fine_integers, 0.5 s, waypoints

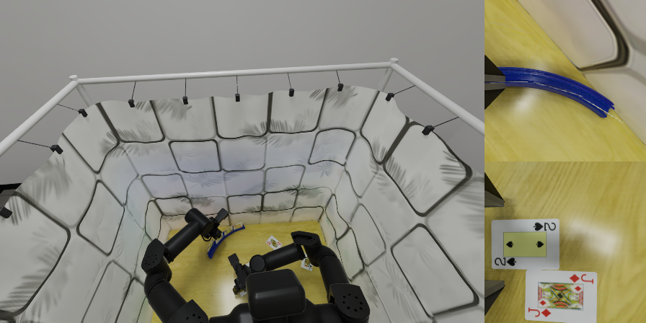R 231 79 41, 0 0 -100, 39 -92 0, 75. L 502 206 109, 21 -16 -97, -70 -71 -3, 2. Camera -64 75 1297, 70 -4 -72, -9 -100 -3
23074,7933,4104,-30764,-6268,0,7491,50236,20617,10896,28168,-11658,3918,156

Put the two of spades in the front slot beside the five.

23197,7934,1049,-30788,-6278,-13,7456,50241,20566,10483,28248,-11602,3879,0
